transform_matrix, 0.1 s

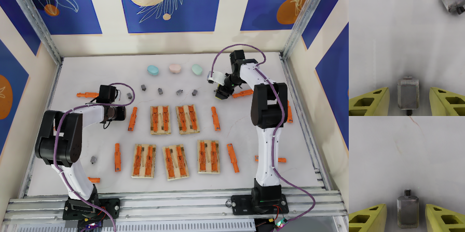R 510 -216 15, 21 37 -91, 94 -33 8, 37. L 407 253 14, 50 -2 -87, -4 -100 0, 36. Camera -178 -4 954, 51 0 -86, -3 -100 -2
right matrix: 0.267 0.941 0.208 0.510 0.869 -0.328 0.369 -0.216 0.415 0.082 -0.906 0.015; gripper: 0.037
left matrix: 0.865 -0.041 0.500 0.407 -0.036 -0.999 -0.020 0.253 0.500 -0.001 -0.866 0.014; gripper: 0.036

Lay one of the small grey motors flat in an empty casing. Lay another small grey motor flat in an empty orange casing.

right matrix: 0.266 0.941 0.208 0.510 0.869 -0.328 0.370 -0.215 0.417 0.082 -0.905 0.015; gripper: 0.036
left matrix: 0.865 -0.039 0.500 0.407 -0.034 -0.999 -0.019 0.253 0.500 0.000 -0.866 0.014
